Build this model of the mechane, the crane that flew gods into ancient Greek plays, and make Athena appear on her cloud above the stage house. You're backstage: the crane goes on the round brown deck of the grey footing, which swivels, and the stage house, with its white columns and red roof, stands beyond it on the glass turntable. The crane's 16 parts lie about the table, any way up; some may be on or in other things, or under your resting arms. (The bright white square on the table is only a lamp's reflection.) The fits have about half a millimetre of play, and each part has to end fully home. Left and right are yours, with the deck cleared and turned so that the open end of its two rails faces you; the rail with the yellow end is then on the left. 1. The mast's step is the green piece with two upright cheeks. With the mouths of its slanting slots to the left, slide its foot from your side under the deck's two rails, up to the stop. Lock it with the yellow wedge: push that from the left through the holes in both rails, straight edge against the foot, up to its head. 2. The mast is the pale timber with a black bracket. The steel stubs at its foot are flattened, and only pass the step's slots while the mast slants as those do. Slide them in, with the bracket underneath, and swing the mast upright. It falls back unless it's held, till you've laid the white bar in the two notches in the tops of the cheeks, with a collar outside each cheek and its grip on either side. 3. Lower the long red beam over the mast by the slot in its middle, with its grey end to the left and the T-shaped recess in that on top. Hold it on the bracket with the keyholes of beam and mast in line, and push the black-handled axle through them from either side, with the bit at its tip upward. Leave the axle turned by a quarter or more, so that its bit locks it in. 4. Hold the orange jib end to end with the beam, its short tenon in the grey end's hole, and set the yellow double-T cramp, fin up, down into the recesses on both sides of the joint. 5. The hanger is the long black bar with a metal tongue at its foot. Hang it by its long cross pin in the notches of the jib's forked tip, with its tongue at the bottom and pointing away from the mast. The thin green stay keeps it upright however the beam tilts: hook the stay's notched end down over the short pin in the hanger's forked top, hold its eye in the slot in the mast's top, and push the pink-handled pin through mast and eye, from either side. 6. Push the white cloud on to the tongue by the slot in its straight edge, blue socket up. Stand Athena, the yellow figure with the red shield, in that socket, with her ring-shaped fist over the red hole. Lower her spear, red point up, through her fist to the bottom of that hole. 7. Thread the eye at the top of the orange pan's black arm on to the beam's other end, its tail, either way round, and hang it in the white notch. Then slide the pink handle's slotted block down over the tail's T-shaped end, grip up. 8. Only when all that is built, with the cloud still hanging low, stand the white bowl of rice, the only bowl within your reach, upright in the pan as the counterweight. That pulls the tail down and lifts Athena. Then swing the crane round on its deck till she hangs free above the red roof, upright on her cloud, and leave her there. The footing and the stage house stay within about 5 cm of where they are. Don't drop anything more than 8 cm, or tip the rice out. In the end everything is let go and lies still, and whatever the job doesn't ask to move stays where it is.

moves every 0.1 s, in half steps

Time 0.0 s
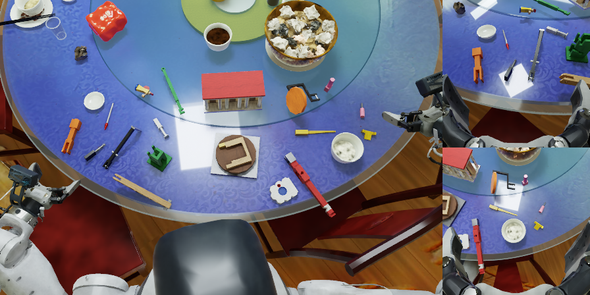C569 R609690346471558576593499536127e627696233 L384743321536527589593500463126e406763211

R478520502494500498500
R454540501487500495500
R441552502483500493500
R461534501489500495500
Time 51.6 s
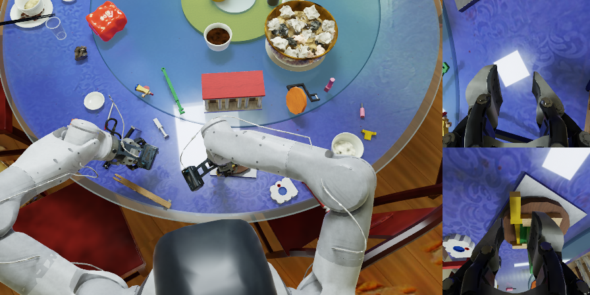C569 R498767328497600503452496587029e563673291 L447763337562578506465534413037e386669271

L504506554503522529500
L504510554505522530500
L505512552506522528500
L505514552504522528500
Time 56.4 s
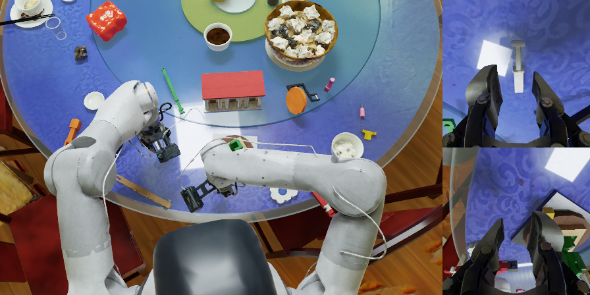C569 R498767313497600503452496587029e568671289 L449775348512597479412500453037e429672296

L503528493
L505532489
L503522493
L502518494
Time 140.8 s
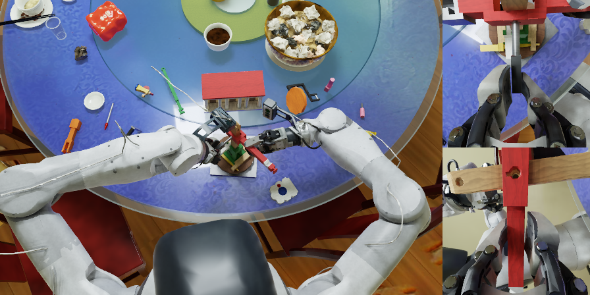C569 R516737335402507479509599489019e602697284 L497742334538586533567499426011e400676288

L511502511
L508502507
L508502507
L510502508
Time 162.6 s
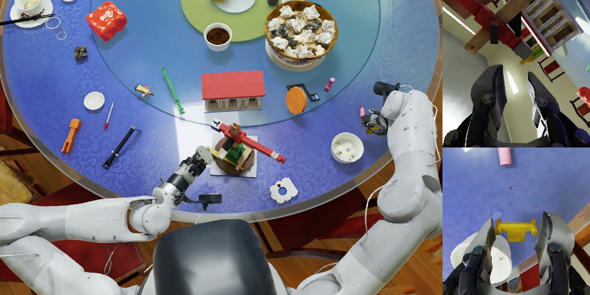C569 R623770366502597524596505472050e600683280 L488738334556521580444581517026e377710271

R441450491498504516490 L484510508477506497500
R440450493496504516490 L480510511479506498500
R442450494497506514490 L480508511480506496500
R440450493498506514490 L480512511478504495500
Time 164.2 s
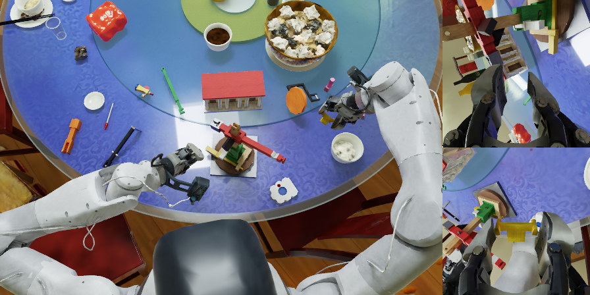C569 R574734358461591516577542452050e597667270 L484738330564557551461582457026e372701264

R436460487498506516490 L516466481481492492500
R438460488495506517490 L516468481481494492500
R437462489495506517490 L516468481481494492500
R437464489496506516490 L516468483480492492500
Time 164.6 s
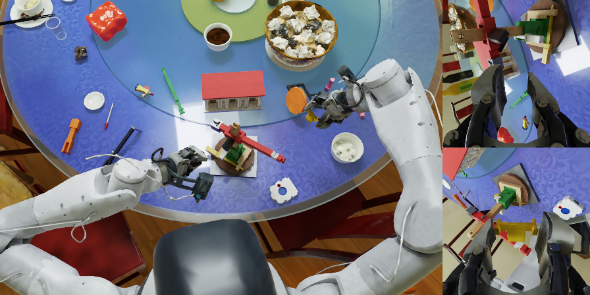C569 R561726356450585515568549446050e597665268 L487732325565561545469575442026e374699266

R436462487496506516490 L516468483480492492500
R434462486495506517490e508498490 L514466486482490491500
R434464486497506518490e506498490 L514466486484488491500e509498515
R436464487497506518490 L514466486484488491500e510500517
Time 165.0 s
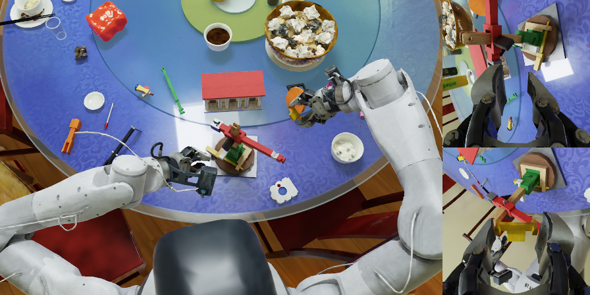C569 R548719353440579515558556441050e598664266 L489726322565564541479567429026e375698269

R437466485496506516490 L518464488483488489500
R436466487496506516490 L516464492485486489500
R434466486495504517490 L516464492485484489500
R463480491498502510490 L511478494492492494500
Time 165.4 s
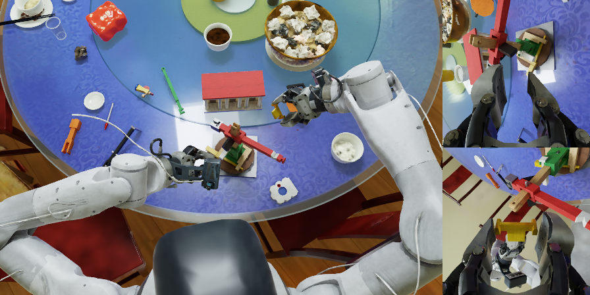C569 R535712351432572516549560437050e597662265 L492720320566564540492559420026e378696272

R463482489498504510490e482480491 L509478495493492495500
R446474489496506516490e479474489 L511472494489486491500
R439474486495506513490 L516462492487484488500
R465488490497504507490 L510476496492490494500
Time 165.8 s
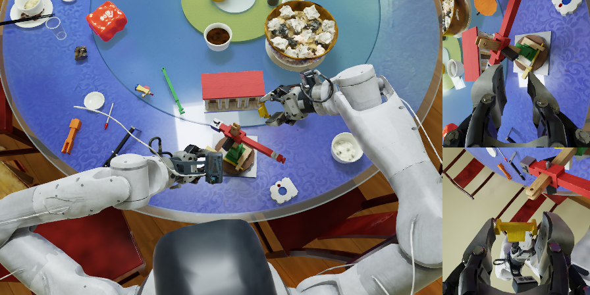C569 R525707349426565517540563433050e595659264 L494715318566563541503552415026e379694274

R460486488498504510490 L510478496493490495500
R442478489496506516490e481482492 L512472492489486491500
R431476483495506517490e475478492 L515464489487484490500
R435482484496508516490 L514464493485484489500
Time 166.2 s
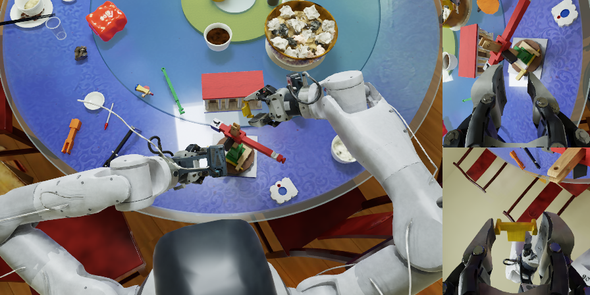C569 R513702348419556519528565429050e592656262 L497710317565563542515543411026e382692276

R435482484494506515490 L516462492486484488500e520496521
R431480483494506515490 L516464493487484490500e521496522
R460490488499502508490 L512478492492492494500
R460492486498502510490 L511478494492490493500
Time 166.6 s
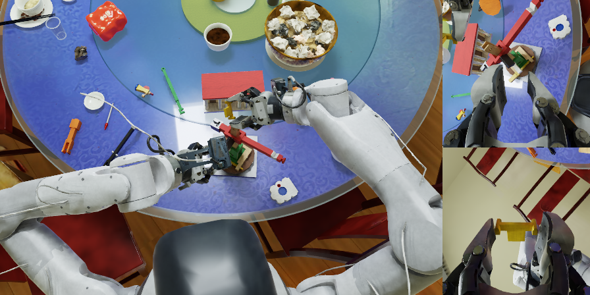C569 R502698346415548521518565426050e589655262 L499704315565563543527534410026e385690280

R444482490496506516490 L512472492487486490500
R430482482493506517490 L515466491487484490500
R458490487496502509490 L509478495493490495500
R487500490 L508476497490488492500
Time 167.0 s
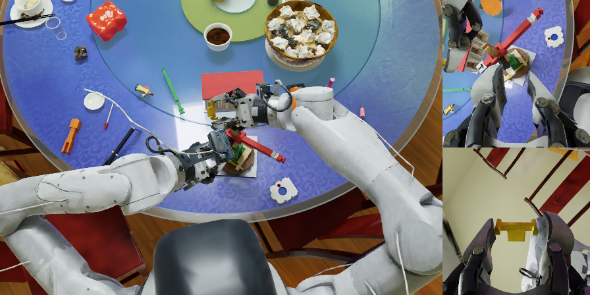C569 R493695344411540523510564424050e588654262 L501699314564563544538524411026e388688282

R501502498e517514505 L508468501482478486500
Re521516506 L503466510480474485500
L498474516482472486500
L490482524483470484500
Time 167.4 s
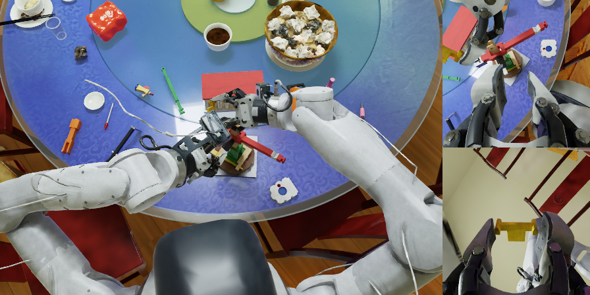C569 R493695344411540523510564424050e590656263 L501693317562562548557506418026e390686283

L487486527483470484500
L483488530483470484500
Re517514505 L483490532482470486500
Re519518508 L483490532482470486500
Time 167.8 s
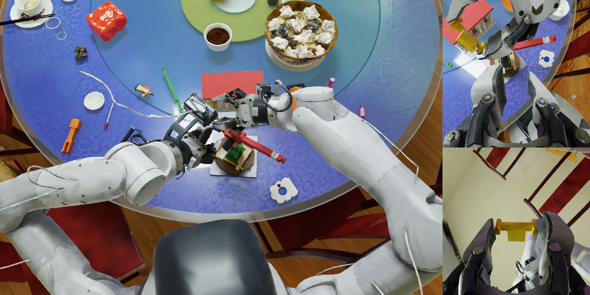C569 R493696344412541523510564424050e591657264 L497691323557562553574489434026e390685284

R496498498 L485490531484470487500
L485490531485470485500e501486498
L485490531483472484500e502486496
L481492531483472489500
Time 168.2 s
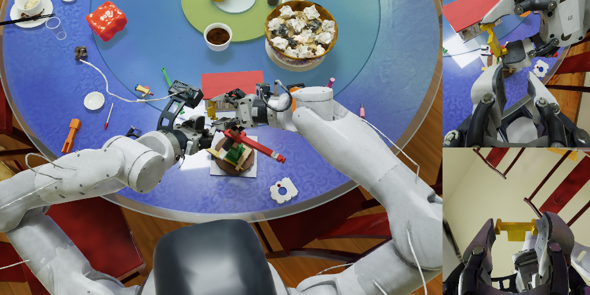C569 R493695344411541523510564424050e592658264 L493689330552563558584473454026e390683283

Re514512503 L485492526487476490500
Re515516506 L491496518490482492500
L484496517496486498500
L488498514496490498500
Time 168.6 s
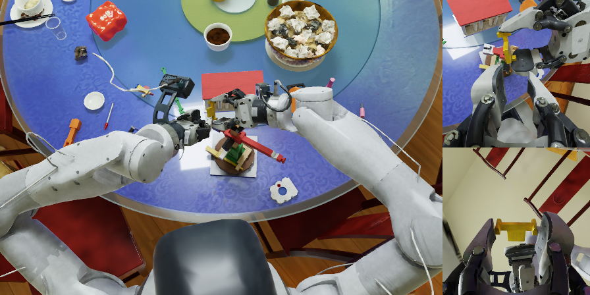C569 R492696343412541523510564424050e594660265 L492688333549564559587465465026e389674278

L493498512495490496500
L489498515495488496500
L490498513494488498500
Re514514503 L490498513494488498500
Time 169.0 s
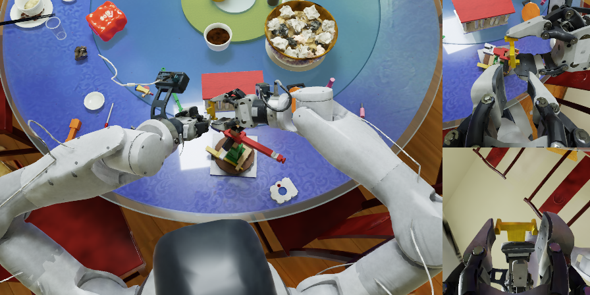C569 R493696344412541523510564424050e594660265 L491687335547565560588460473026e389669275

Re515516506 L490498513494490498500
L495500507498494499500
Le501488492
hold
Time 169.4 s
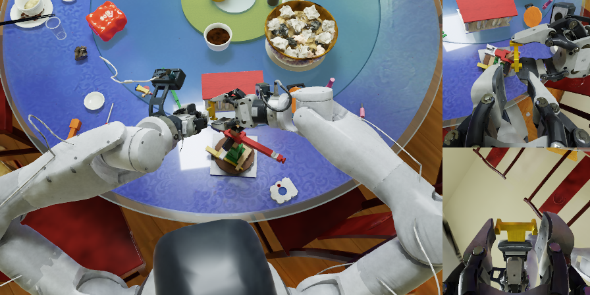C569 R493696343412541523510564424050e596662266 L490687337546565561588459477026e389666273

hold
hold
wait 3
L509514510
L515522517
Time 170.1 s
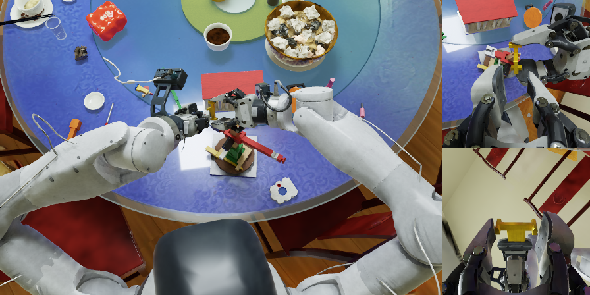C569 R493696343412541523510564424050e596662266 L491688338546565561588460477026e390665273

L515526517
L508516512e509480493
L507512509e508474486
L500508515
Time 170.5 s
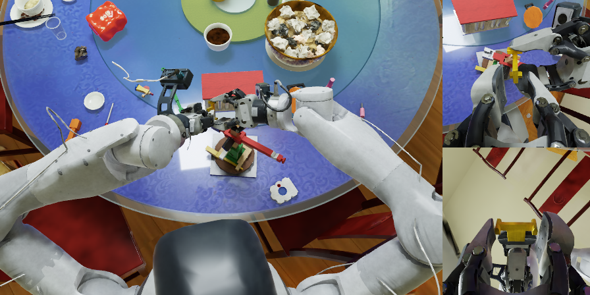C569 R493696343412541523510564424050e596662266 L493691340546565560588459477026e392663273

L504510512
L504510510
L504506506e508476486
L502506505e509470482
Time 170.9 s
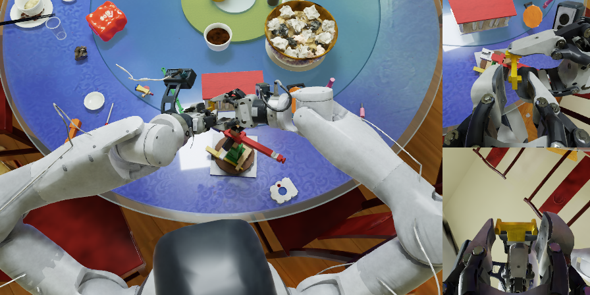C569 R493696343412541523510564424050e596662266 L495693341546565560588459477026e393661273

L498504510
L502508512
L503506508500500500474
L500504504500500500474e504490495
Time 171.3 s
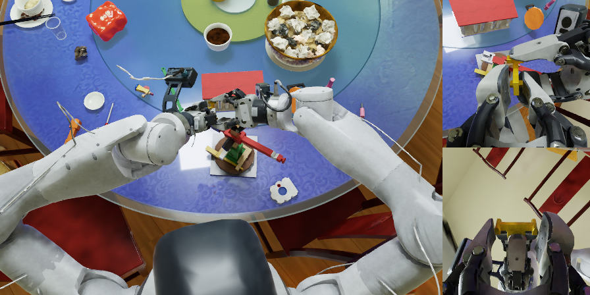C569 R493696344412541523510564424050e596662266 L495694342546565560588459477010e394660272

L499500502500500500486e503490493
L498498499500500500494
L500498500500500500494
L500498500500500500494
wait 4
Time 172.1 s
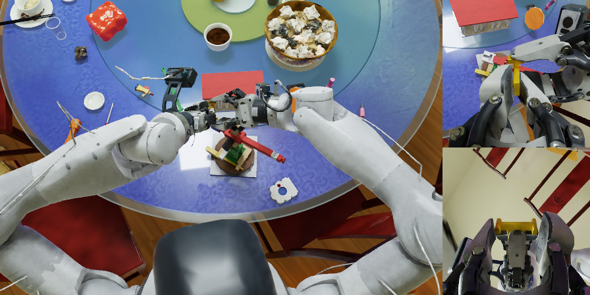C569 R493695343412541523510564424050e596662266 L495694342546565560588460477006e394659272

R500500500500500500516
R500500500500500500516
R500500500500500500514
hold
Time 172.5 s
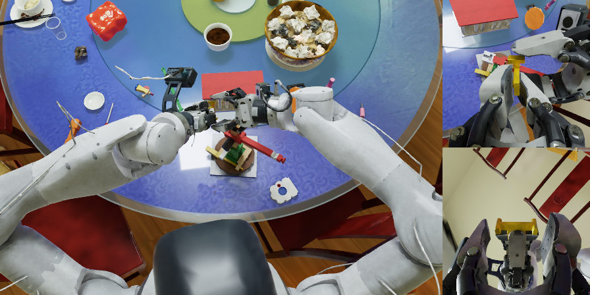C569 R493695344411541523510564424064e596662266 L495694342546565560588459477006e394659272

hold
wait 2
R519492495
R537484489
R543480490
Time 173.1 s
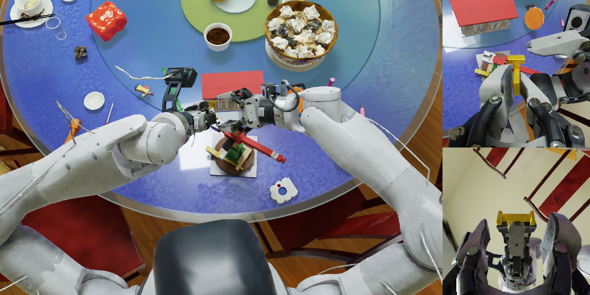C569 R497694342412541522510564424064e598662264 L495694342546565560588459477006e394659272

R534482490
R527486492
R517492496
R514494497
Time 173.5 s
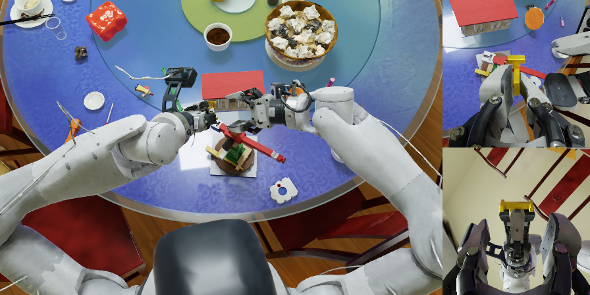C569 R502691341411541523510564424064e601663261 L495694342546565560588459477006e394659272

R515494495
R517492496
R514494497
R512494496
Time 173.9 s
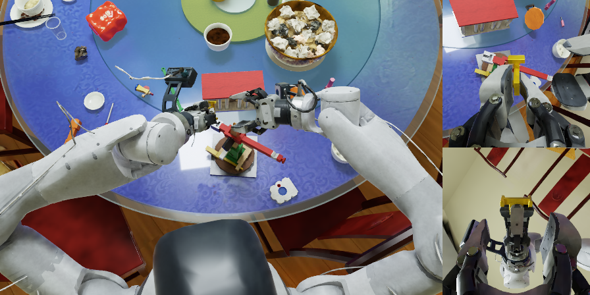C569 R504690340411541522510564424064e603664259 L495694342546565560588459477006e394659272

R514494497
R512494496
R507498499
hold
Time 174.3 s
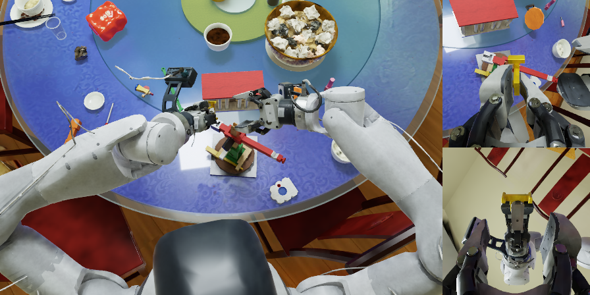C569 R506689340411541523510564424064e604664258 L495694342546565560588459477006e394660272

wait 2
L503528488493498486494
L507554477486498471494
L504574469481498466494
L505572467481496466494
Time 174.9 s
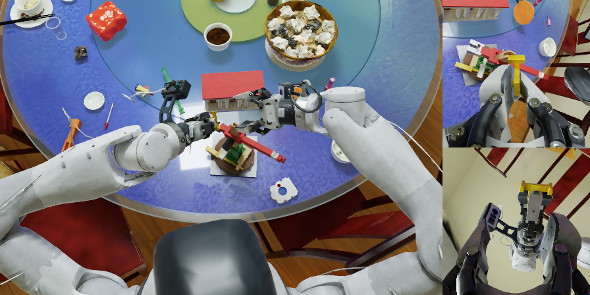C569 R506689340411541523510564424064e604664258 L496704339557560556579441483006e388668273

L505572466481494466494
L505572466481492468494
L505570467480488470494
L504568469478484474494
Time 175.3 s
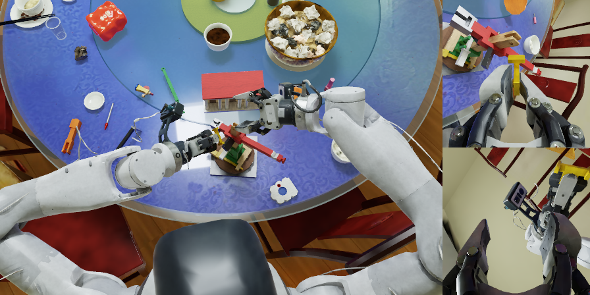C569 R506689340411541523510564424064e604664258 L498716333566552554563422498006e382679272

L503566471475482477494
L503564471474480479494
L502562473476478479494
L503562471475478481494
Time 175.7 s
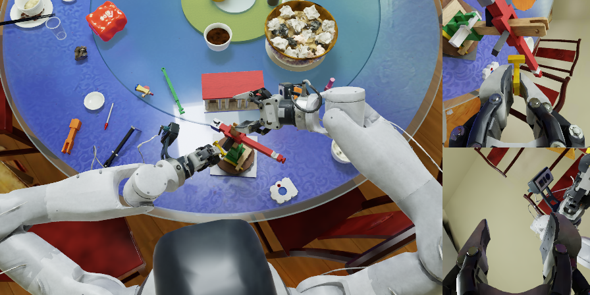C569 R506689340411541523510564424064e604664258 L498727328566550556547414521006e381686274

L505560472475478483494
L506560470476476486494
L506558470473476491494
L506556470470476494494e522534531
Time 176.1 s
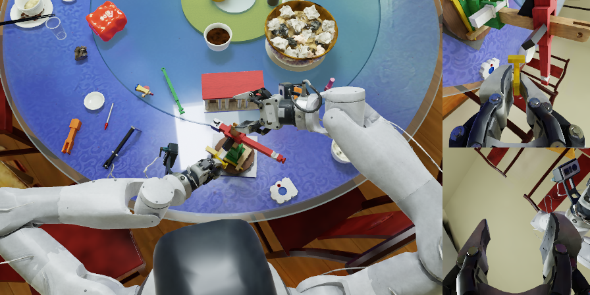C569 R506689340411541523510564424064e604664258 L499739324559555559533417544006e384691279

L506548474473476498494e528532533
L508546475473476498494
L508544475472476499494
L506544479472474499494
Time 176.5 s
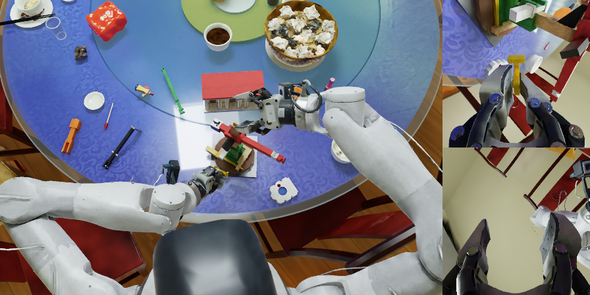C569 R506689340411541523510564424064e604664258 L500749319549566557521428566006e390696285

L508542481474474500494
L506544479471476501494
L506544479471476503494
L505542483472476506494
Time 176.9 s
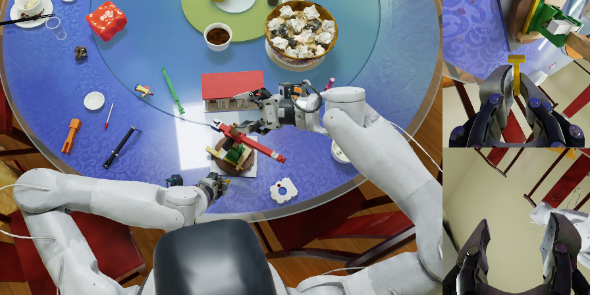C569 R506689340411541523510564424064e604664258 L500758315537579549509444582006e398699291

L505540483472480510494
L504538484471482514494
L504536484471482514494
L505536487471482514494
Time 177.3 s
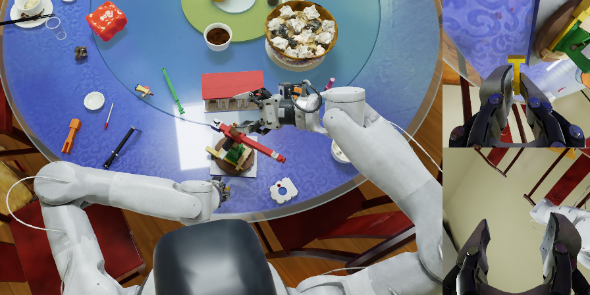C569 R506689340411541523510564424064e604664258 L501766311522591535501464593006e408702296

L504536484471482514494e546498519
L503536486471482514494e545498516
L500522496485490511494
L502520496485492509494
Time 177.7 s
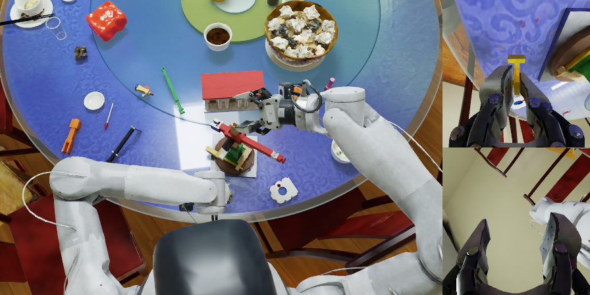C569 R506689340411541523510564424064e604664258 L501772308512597520494481598006e415702299

L500526489481490509494
L501524492481488509494
L500514494489494506494
L502512496492496503494
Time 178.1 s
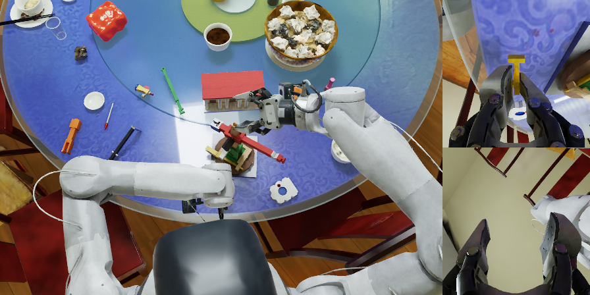C569 R506689340411541523510564424064e604664258 L502775307506599510489491599006e419704300

L500512494490494504494
L500514494489494506494
L500512496491494505494
L500512496491494505494
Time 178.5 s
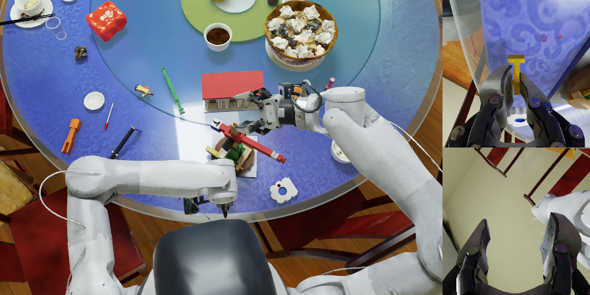C569 R506689340411541523510564424064e604664258 L502778306502600503485497599006e422706300

L499514493490494504494
L500510496492496503494e507520499
L499506497e503516499
hold
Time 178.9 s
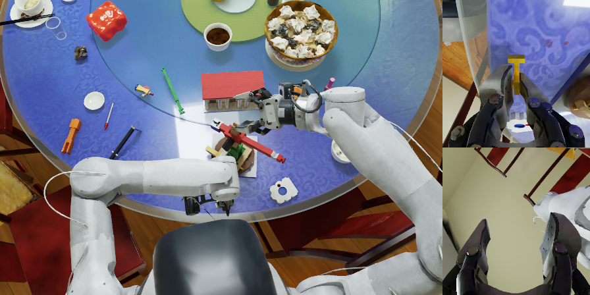C569 R506689340411541523510564424064e604664258 L502779305500600499483501598006e423709300

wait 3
L500504500
L500510500
L500512500
L498514499
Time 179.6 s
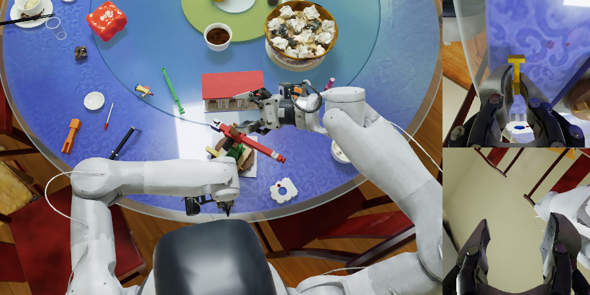C569 R506689340411541523510564424064e604664258 L502781305500600499483501598006e423709300

L498514499
L498514499
L498514499
L498516499
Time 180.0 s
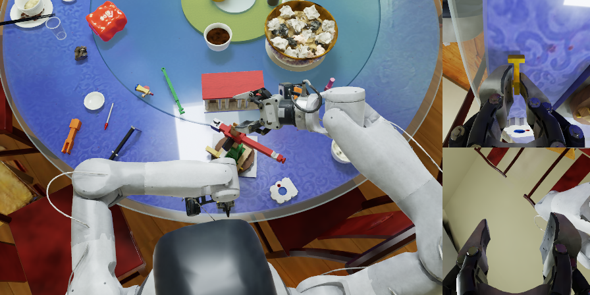C569 R506689340411541523510564424064e604664258 L502783305500600499483501598006e423710300

L498514499
L498508499
L498504499
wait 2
L500500500
hold
L500498500
L498496499
hold
L500498500500500500516
